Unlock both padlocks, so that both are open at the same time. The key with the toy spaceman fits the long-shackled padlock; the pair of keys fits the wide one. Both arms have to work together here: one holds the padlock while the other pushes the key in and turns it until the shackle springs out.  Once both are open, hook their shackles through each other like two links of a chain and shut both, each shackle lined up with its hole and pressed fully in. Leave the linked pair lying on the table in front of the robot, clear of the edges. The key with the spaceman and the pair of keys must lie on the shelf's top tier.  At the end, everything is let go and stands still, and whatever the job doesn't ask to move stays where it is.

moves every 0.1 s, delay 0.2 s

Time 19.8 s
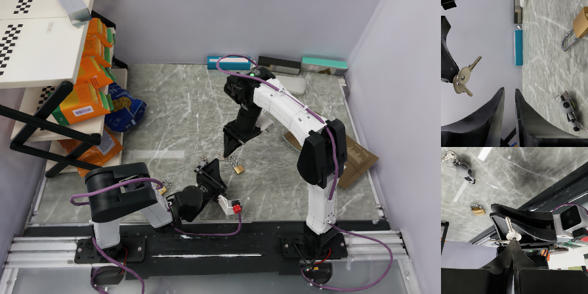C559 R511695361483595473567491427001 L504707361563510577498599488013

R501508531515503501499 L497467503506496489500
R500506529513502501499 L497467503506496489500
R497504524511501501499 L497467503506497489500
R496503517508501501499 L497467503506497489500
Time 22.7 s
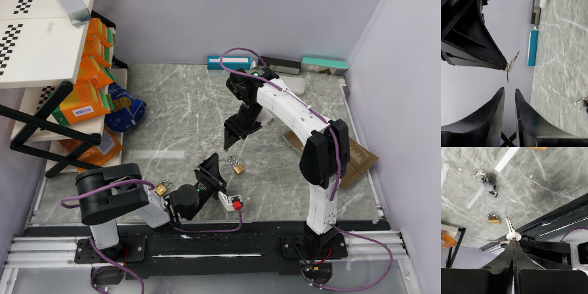C559 R511697370482597486565502424001 L504697362563499578506600496013

L509498508502504501500
L508499509501503501500
L507500509
L506503509
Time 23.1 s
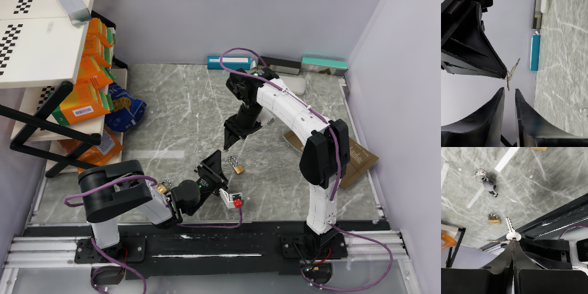C559 R511697370482597486565502424001 L507696365565498576505600498013

L504505507
L502507506
L500506504
L500505504
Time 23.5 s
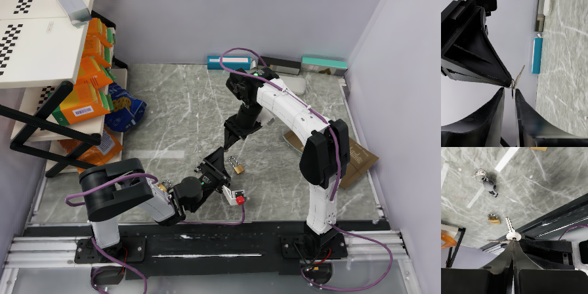C559 R511697370482597486565502424001 L508696366566498575506600498013

L499505504
L499505504
L499504503
L500503501
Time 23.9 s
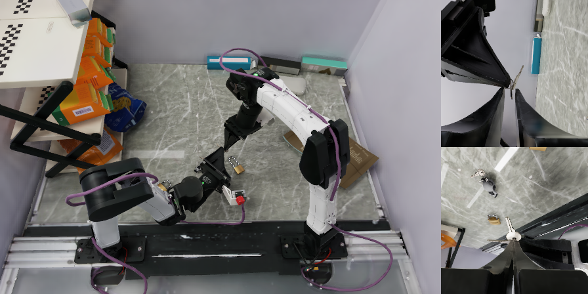C559 R511697369482597486565501424001 L508696367566499575505600498013

hold
hold
hold
L501500498
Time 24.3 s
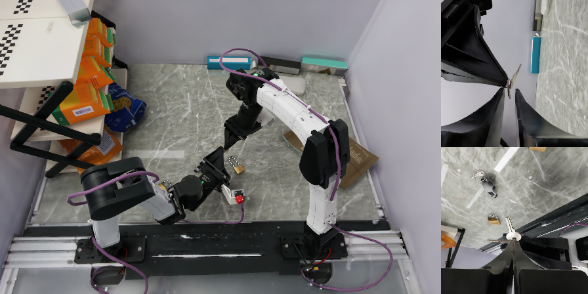C559 R511697369483597486565501424001 L508697367566499575504600498013

L502500497
L502500497
L502500498
L501500499500500500487
L501500499500500500487
L501500499500500500492
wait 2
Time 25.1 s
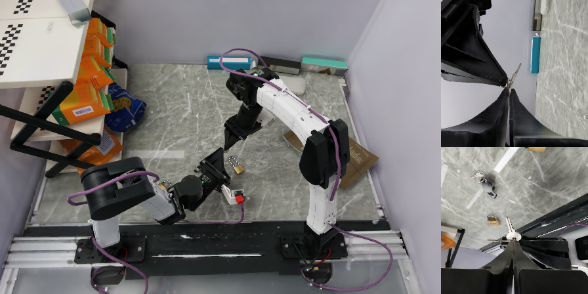C559 R511697369483598486565501424001 L508697367566500575503600498003

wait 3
R499499500500500501514
R499499500500500501513
R499499500500500501511
hold
hold
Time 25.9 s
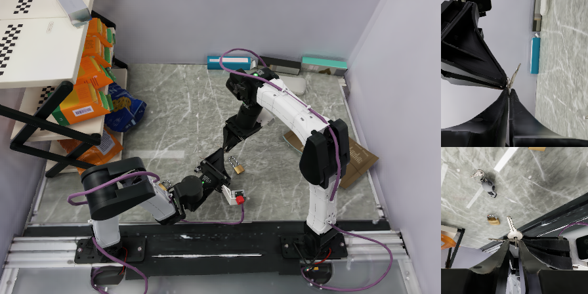C559 R511697369482597486565501424014 L509697367567500575503600498002

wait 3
L493499494
L486500487
L476500474498499504499
L466500463496498507499
R494503498501500499507 L465497461494497509499
